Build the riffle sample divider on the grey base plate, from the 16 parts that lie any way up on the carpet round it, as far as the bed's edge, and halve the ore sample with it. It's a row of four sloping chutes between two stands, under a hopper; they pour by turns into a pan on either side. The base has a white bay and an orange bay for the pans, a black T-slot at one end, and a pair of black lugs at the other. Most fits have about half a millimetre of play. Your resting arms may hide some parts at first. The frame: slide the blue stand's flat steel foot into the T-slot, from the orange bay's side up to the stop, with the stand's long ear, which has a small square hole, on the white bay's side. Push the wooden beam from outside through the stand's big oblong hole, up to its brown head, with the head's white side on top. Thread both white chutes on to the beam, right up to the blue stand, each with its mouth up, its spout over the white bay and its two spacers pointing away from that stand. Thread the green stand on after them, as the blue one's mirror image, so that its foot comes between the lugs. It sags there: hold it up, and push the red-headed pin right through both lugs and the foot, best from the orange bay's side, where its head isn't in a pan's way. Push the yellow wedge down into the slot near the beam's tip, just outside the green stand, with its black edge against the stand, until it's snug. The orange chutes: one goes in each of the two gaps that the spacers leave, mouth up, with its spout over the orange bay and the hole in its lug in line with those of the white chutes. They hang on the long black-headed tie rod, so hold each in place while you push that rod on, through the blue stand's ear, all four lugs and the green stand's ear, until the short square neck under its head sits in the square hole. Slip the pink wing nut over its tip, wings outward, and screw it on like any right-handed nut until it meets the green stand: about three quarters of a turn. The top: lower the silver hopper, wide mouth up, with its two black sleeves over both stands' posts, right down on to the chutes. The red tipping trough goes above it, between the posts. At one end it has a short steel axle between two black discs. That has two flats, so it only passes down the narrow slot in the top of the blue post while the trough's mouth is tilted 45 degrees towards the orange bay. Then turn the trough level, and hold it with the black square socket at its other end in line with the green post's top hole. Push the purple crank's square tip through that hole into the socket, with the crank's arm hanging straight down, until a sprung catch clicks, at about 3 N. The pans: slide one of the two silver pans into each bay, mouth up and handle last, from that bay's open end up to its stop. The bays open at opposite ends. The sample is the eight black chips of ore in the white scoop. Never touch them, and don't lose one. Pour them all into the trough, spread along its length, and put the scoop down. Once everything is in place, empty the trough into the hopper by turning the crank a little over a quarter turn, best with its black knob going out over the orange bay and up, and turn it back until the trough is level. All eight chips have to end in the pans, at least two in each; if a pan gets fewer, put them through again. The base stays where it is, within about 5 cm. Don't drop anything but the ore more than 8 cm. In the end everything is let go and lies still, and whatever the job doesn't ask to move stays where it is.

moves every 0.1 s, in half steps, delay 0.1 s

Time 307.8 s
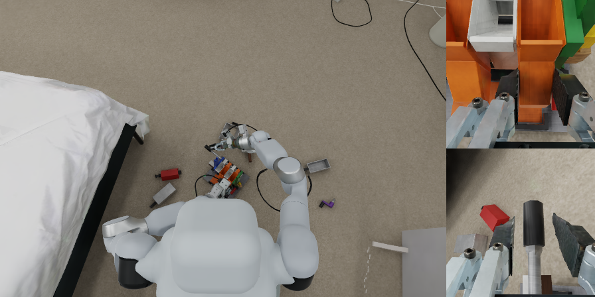C570 R478843375413549505544572554037e563745308 L509854330542573553579499438028e398768258

R487506504
R489506503
R494502503
hold
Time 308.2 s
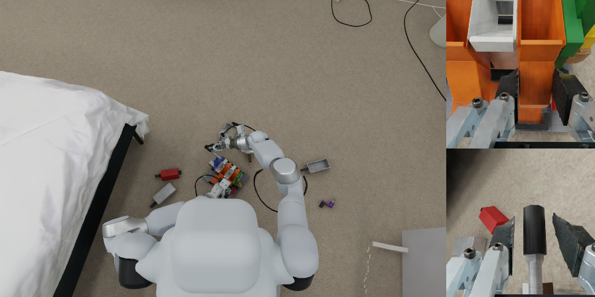C570 R475844375413549505544572554037e560746308 L509854330542573553579499438028e398768258

Re500508494
Re500508494
R500496506
hold
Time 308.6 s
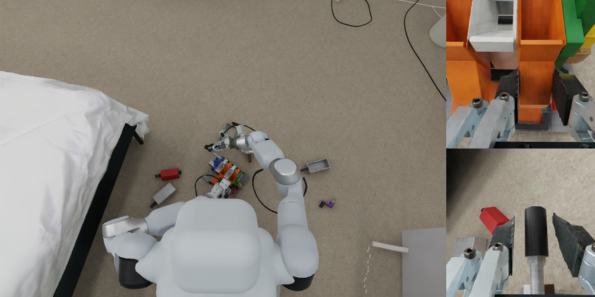C570 R475844376413548506543572554037e560746307 L509854330542573553579499438028e398768258

hold
hold
R501500501500500500471
R501502501500500500471
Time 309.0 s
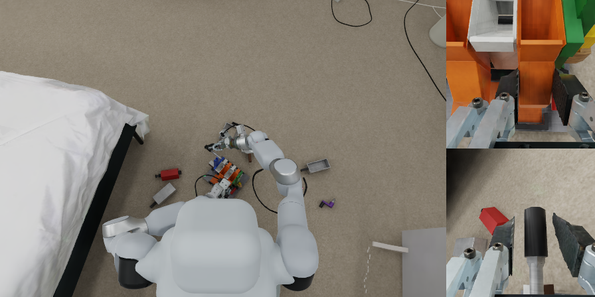C570 R475844376413549506544572554027e560747307 L509854330542573553579499438028e398768258

R500500500499500501481
R497500497500500500490
R497500497500500500490
R496498498500500500490
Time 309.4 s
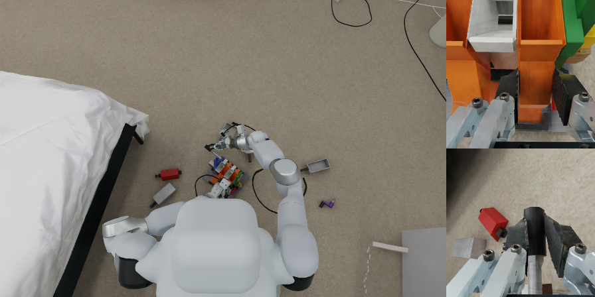C570 R475844376413549506544572554019e560747307 L509854330542573553579499438028e398768258

hold
hold
hold
hold
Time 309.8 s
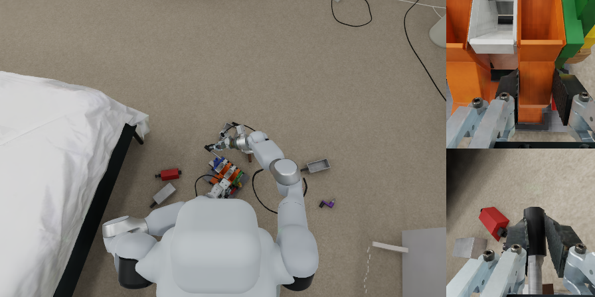C570 R475844375413549506544572554019e560747307 L509854330542573553579499438028e398768258

hold
R500498497501498501490
R500498494503494503490
R506500492
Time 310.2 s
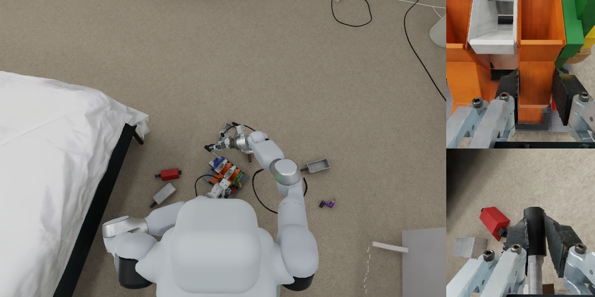C570 R475843375412548504542572556019e561747307 L509854330542573553579499438028e398768258

R512504492
R514504489
R509502492
R504502496
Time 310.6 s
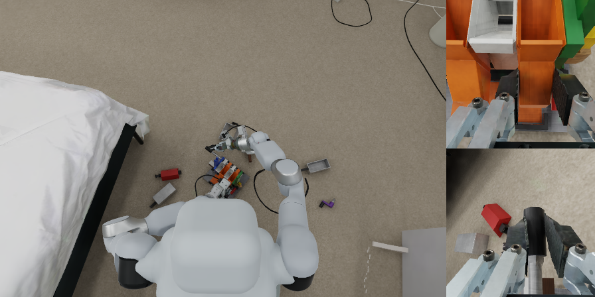C570 R477844374412548504542572556019e562747307 L509854330543573553579499438028e398768258

hold
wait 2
R507502496
R513502490
R517502486
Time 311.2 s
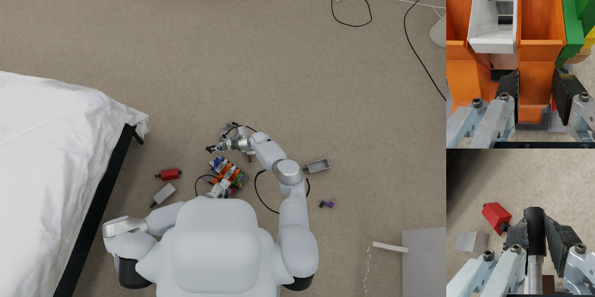C570 R478844373412548504541572556019e564746306 L509854330543573553579499438028e398768258

R517502486
R516500488
R514500489
R512500492
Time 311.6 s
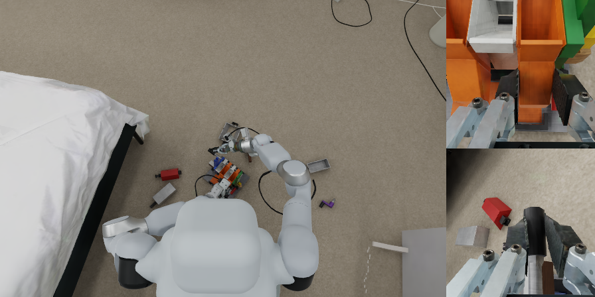C570 R481844370412548504542572556019e569746305 L509854330543573553579499438028e398768258

R510500493
R513502490
R516502491
R514504492
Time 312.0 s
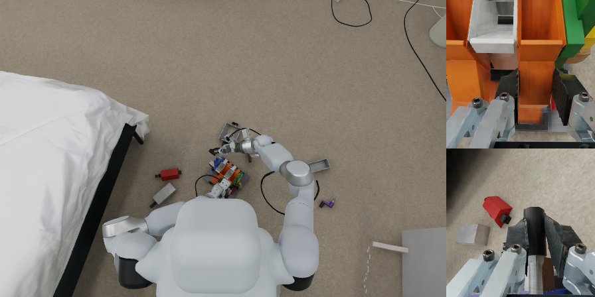C570 R482843369412547504541572556019e572745305 L509854329543573553578499438028e398768258

R509506495 L496500504
R507506496 L496500504
R507504496 L496500504
R507504496 L496500504
R507504496 L496500504
R506504497 L496500504
R504504496 L497500503
R504504496 L497500503
R503504497 L497500503
R503504497 L497502503
R503504497 L497502503
R503504497
R503504497
R503504497
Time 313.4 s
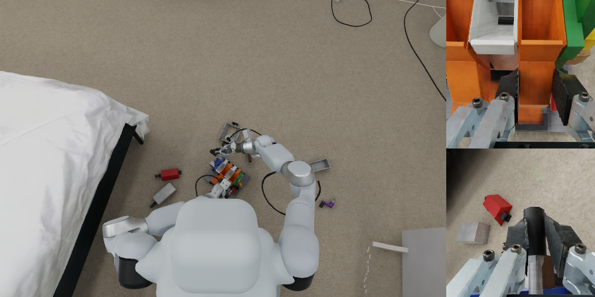C570 R483844369412548504541572556019e573745305 L509854329543573553578499438028e399768258

hold
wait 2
R501498501501502501490
R504496502503502503490
R503498497500500500490
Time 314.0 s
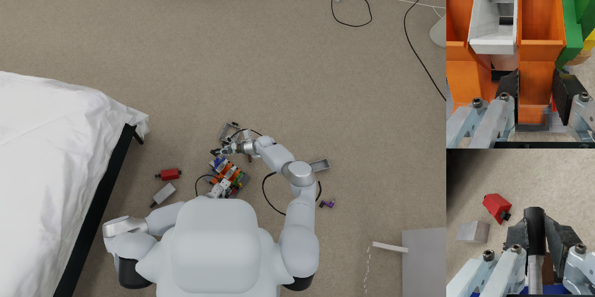C570 R483844368412547505541572556019e573745305 L509854329543573553578499438028e399768258

R502502496499498499490
R503502497497498497490
R506504497496500496490
R507504499497504497490
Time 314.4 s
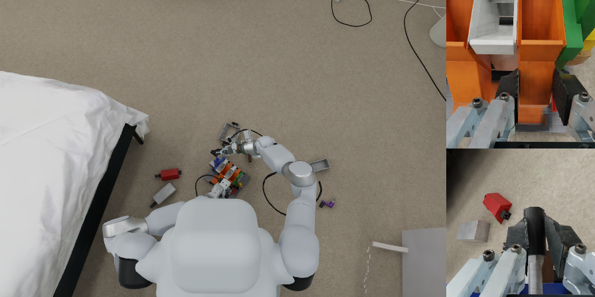C570 R484844368412548504542572555019e574745304 L509854330543573553579499438028e399768258

R510502499500506500490
R507498496501502501490
R504496493501498504490
R503496492
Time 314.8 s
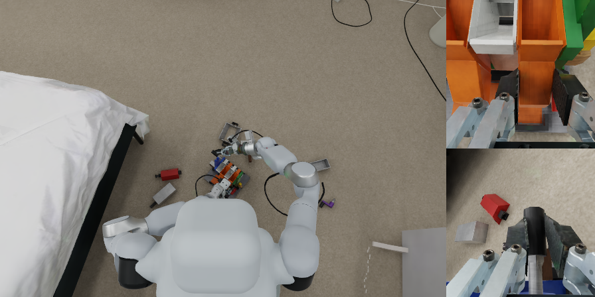C570 R485844368412547506542572555019e576745304 L509854329543573553578499438028e399768258

R502500496500496500490
R502502496
R503504497497498494490
R507504499497502494490
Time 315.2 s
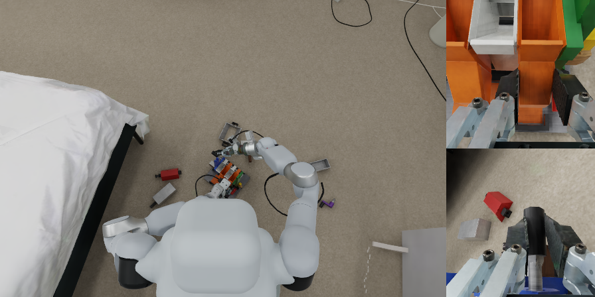C570 R485844367412548504542572555019e576745304 L509854330543573553578499438028e399768258

R509502497
R507500493
R504498493501500501490
R503500494
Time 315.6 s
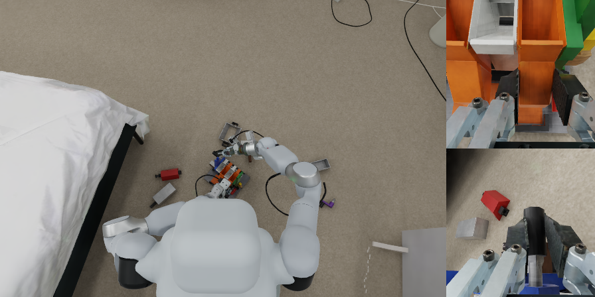C570 R486844367413549505543572555019e577744303 L509854330543573553578499438028e399768258

hold
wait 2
R500498497
R500498497500498503490
hold
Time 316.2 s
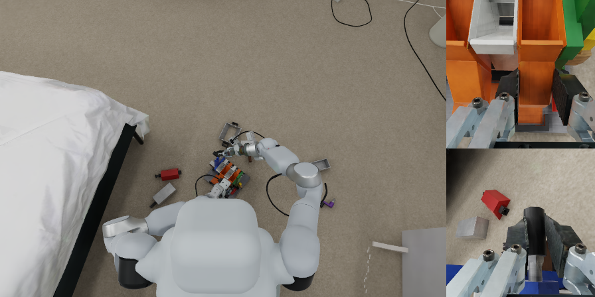C570 R487844366412548505542572555019e578744303 L509854330543573553578499438028e399768258

R499502499500498500490
R501502499499498499490
R503504497496500496490
R504504499497502497490
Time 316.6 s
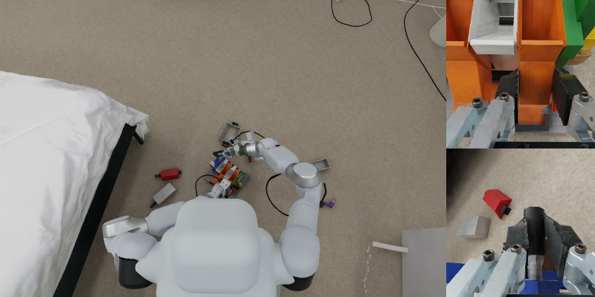C570 R487844366413548504543572555019e578744303 L509854330543573553578499438028e399768258

R506500500500504500490
R506498497503502503490
R503496494
R503498494501496501490
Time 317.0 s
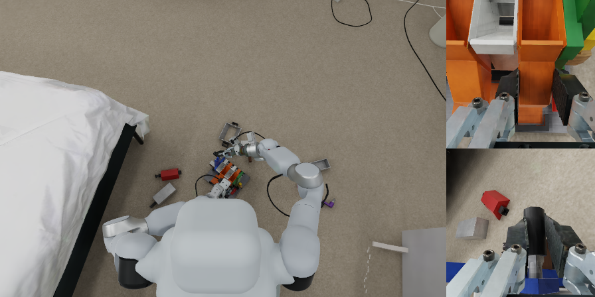C570 R487844366412548507543572555019e579744303 L509854330543573553578499438028e399768258

R502500493500494500490
R503502494497496500490
R504504499496498496490
R506502500497502497490
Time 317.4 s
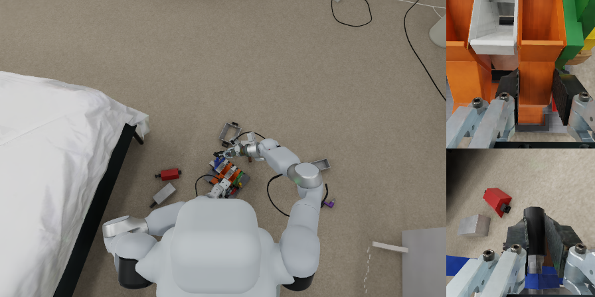C570 R488844365413548504542572555019e579744303 L509854330543573553578499438028e399768258

R507502499500504500490
R507500496
R506498492501498501490
R506498492
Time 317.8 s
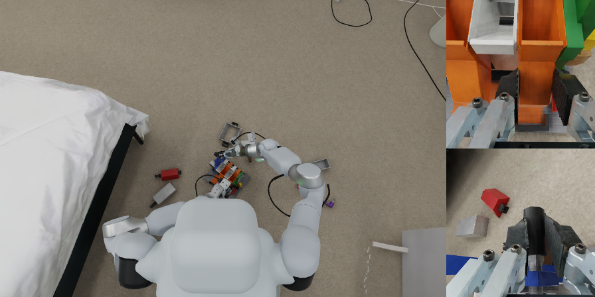C570 R489844365413548506543572555019e581743302 L509854330543573553578499438028e399768258

R504498496501498501490
R502500496
R502500496499496501490
R503502497497498500490
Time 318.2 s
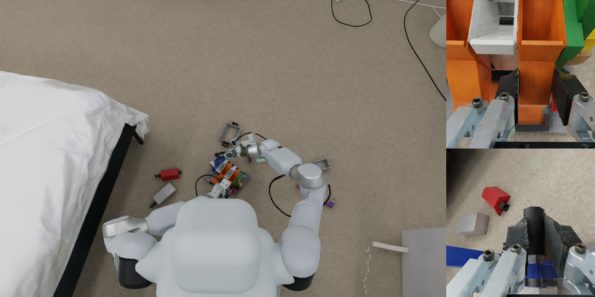C570 R489844364412548505542572555019e581743302 L509854330543573553578499438028e399768258

R506502500497502497490
R506500500500502500490
R506498497
R506500494
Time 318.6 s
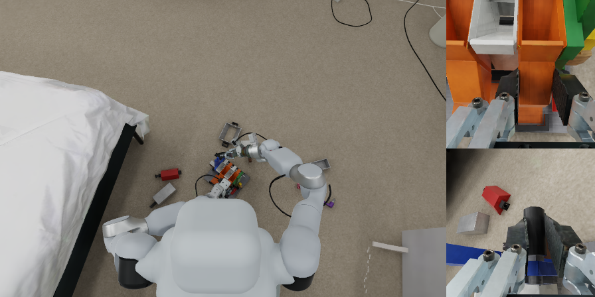C570 R490844364412548505543572554019e582743302 L509854330543573553578499438028e399768258

R504500496
hold
hold
hold
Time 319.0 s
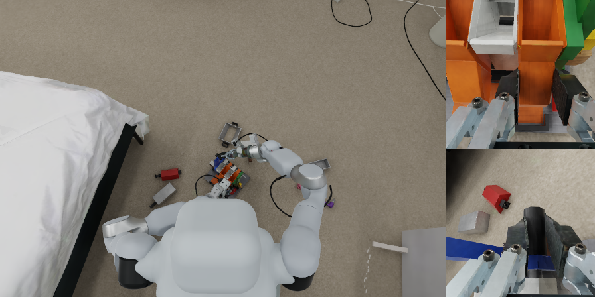C570 R490844363412548505543572554019e582743301 L509854330543573553578499438028e399768258

hold
R501500499500498500526 L499500499499500501520
R500500500500498500526 L499500499499500501520
R499498501500500500520 L503498500500500500515
R494494503501500501506 L510496493499502499505
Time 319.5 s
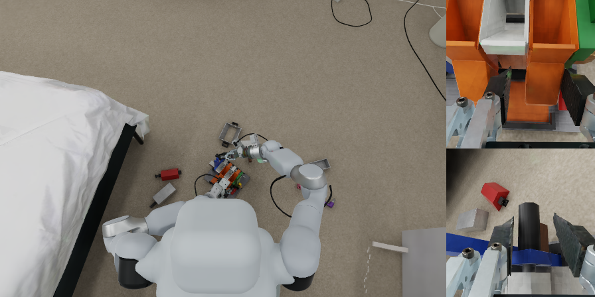C570 R491845363413549505543572555043e582743301 L507855331541574554579500439046e398768258

R496494501 L512496492
R498496504 L513496493
R498496504 L511496495
R500498503 L507496496
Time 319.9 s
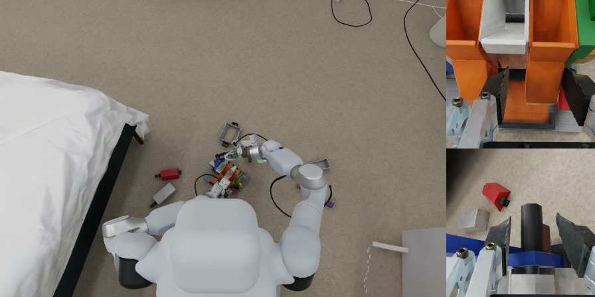C570 R491845363412548505543572555043e582743301 L508854330542574553579500439047e399768258

L504498496
hold
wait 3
R524484499 L493486493
R551470498 L488470484
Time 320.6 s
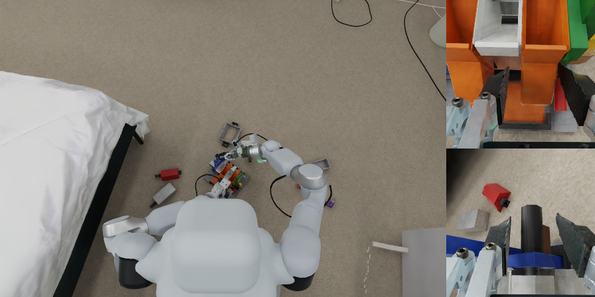C570 R492843363412548505542572555043e585742301 L508853329542574553578499438047e397767258

R564474497497498489540 L481452477
R557484490495496480540 L478440474
R539482488496494484540 L481444477
R539492485495492477528 L492468488
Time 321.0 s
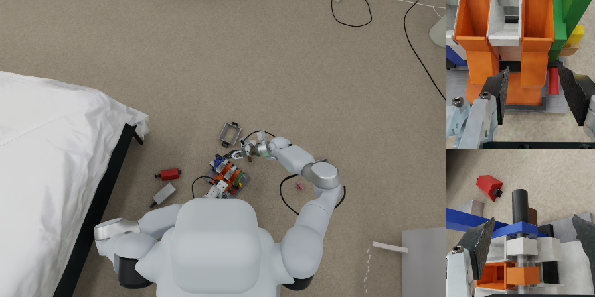C570 R504839363417556503549569554084e593734301 L504844324542574552578500438047e392764256

R544502486492492466517 L499488499e491490514
R550494486492492466507 L496498504e494492520
R558494483492492466500 L497498506
R571500482492494472500
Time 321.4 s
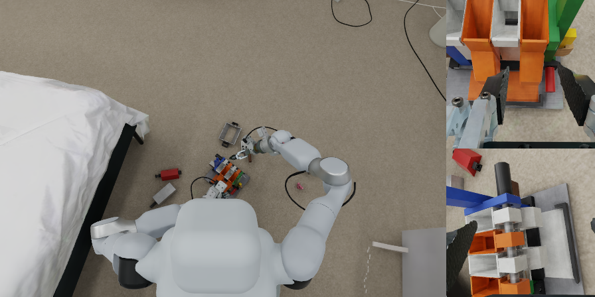C570 R516840360434575495563558553100e598725302 L504842324542574552578499438047e390762257

R568498482495494480500
R574502482495496480500
R573502484495496480500 Le497492517
R570500483498496483500e510456507 Le497492520
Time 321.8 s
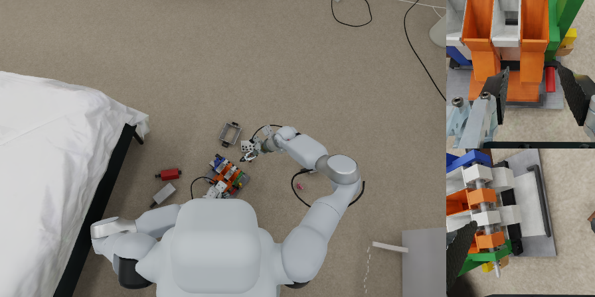C570 R530840357446584490569550553100e601718303 L504842324542574553579499438047e390762257

R573502484496496484500e507452510
R551504487497496489500
R550502489497498489500
R565502485496496484500
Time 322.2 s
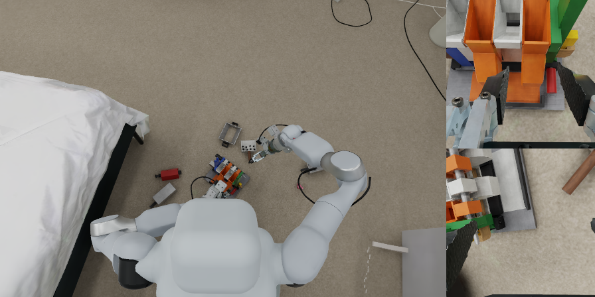C570 R541840355454588488572545553100e603711304 L504842324542574553579499438047e390761259

R577502482495496483500e503460509
R544500488496498490500e493462515 Le497492520
R550502489497498489500 Le497492520
R563502485498496486500
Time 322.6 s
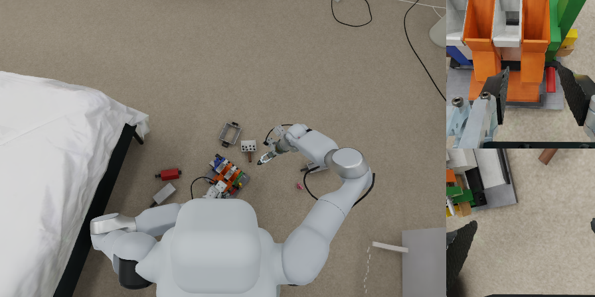C570 R552840353462591485574540554100e603706305 L504842324542574553579499438047e389761260

R578502481496496482500
R547500488497498489500e490468512
R544504488497498489500e481470521
R567510483496494482500
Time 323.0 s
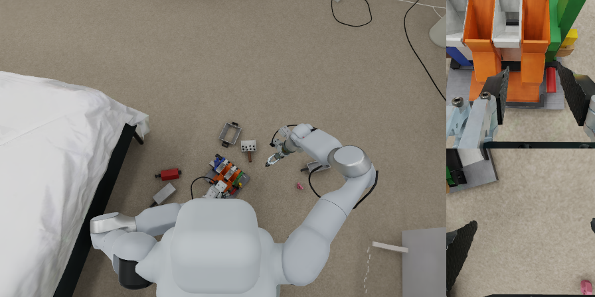C570 R564840350471594483577533555100e603702305 L504842324542574553579499438047e389760261

R578514481495496480500
R548508490496498487500 Le498494516
R544520494496498484500e467492526 Le498492516
R553536491495496477500e451500536
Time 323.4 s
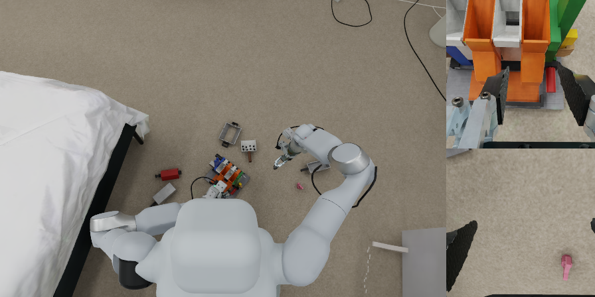C570 R574843348481596480579527555100e600700308 L504842324542574553579499438047e389760263

R564540489494494473500
R557548487494496473500
R546556487494496473500
R534554487493496479500e438540528
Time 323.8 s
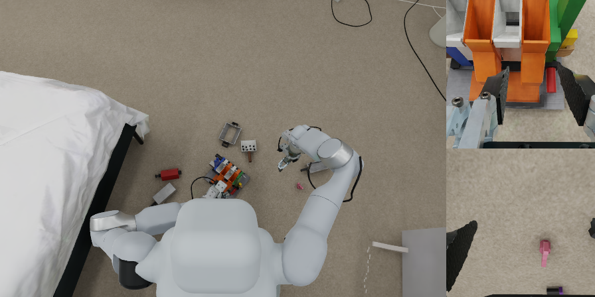C570 R585852346501597476581513557100e591703313 L504842324542574553579499438047e389760263

R523534492496496487500e447520525
R528526495498496486500
R526528495498498486500
R519530491496498487500 Le498494513
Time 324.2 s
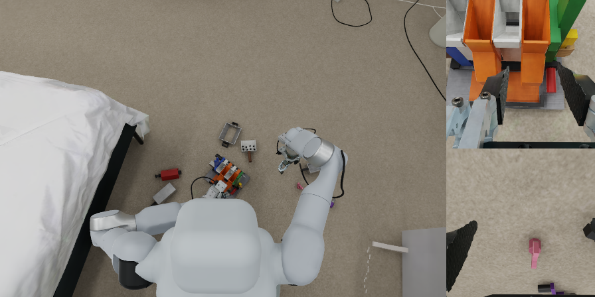C570 R589858346510596474581507558100e582709317 L504842324542574553579499438047e389759264

R516524493496498490500e456522514 Le498494513
R516518496497498491500e453516514
R520514498497496491500
R518514496499498493500
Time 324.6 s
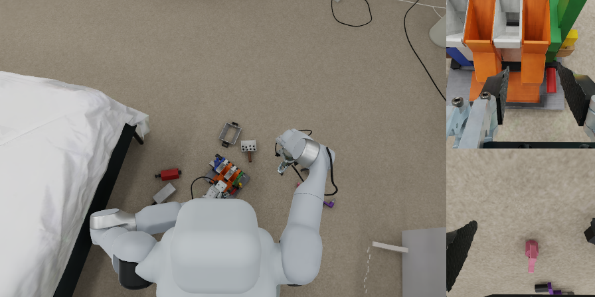C570 R591862345515595473581504559100e575713319 L504842324542574553579499438047e389759265

R514514495499498493500
R511514495499498493500e467518506
R509512495e466514508
R513506496
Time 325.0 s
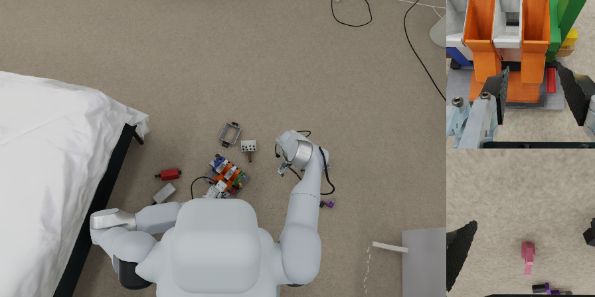C570 R592865345519594473580501560100e572715320 L504842324542574553579499438047e389759265

R510502496
R503502497
hold
hold
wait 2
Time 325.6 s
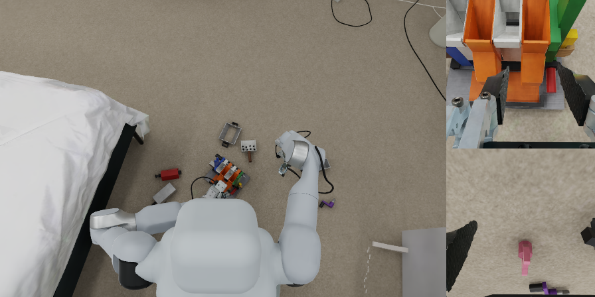C570 R593865344520594473580501560100e570715320 L504842324542574553579499438047e389759265

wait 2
R504496493499484501500
R507490485499468501500
R506486478499464501500
R506486478499464501500
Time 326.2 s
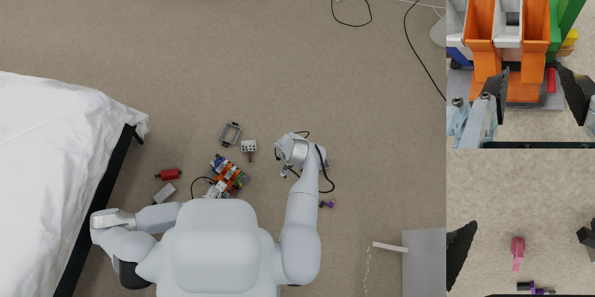C570 R595864343524594477568501574100e570712321 L504842324542574553579499438047e389759265

R508488476499464501500
R508488476500462503500
R506486475500462503500
R506486475499464501500
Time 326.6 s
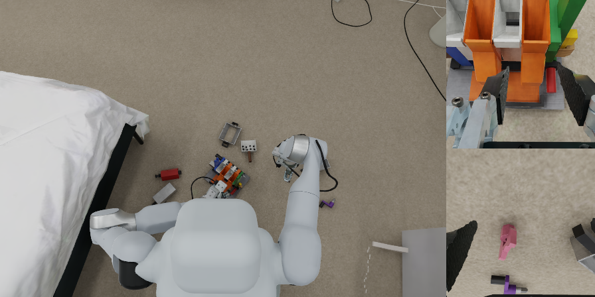C570 R597862339528595484545502589100e570705322 L504842324542574553579499438047e389759265

R505486476499464501500e530472494
R508486476500462503500e541472491
R502488476500466506500
R499488476498464504500
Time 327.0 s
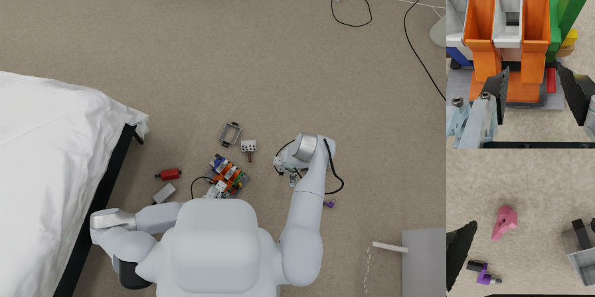C570 R599860335529595492518502598100e574700322 L504842324542574553579499438047e389759265

R508488479499464501500e521478493
R508488476499464501500e531480490
R503488477500466506500
R501488477500464506500
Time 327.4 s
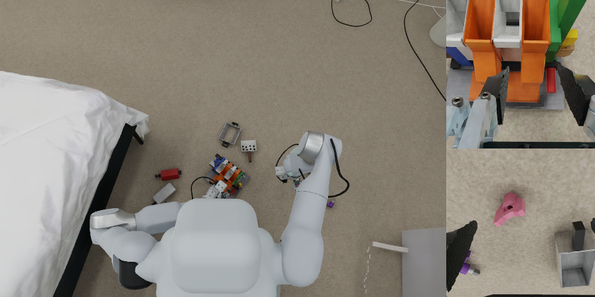C570 R600858332529596501490502599100e577696321 L504842324542574553579499438047e389759265

R511486476500464503500
R509488475499464501500e529484489
R505492485499480501500e536490485
R500492489500486503500
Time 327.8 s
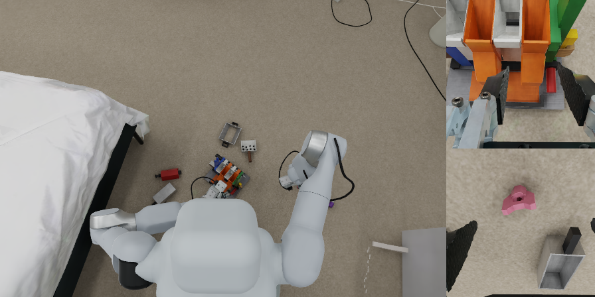C570 R603856328527596506468503595100e579693320 L504842324542574553579499438047e389759265

R497490494501476501500
R502492487501476501500e523490489
R505492485500478503500e534490484
R503492486500480503500
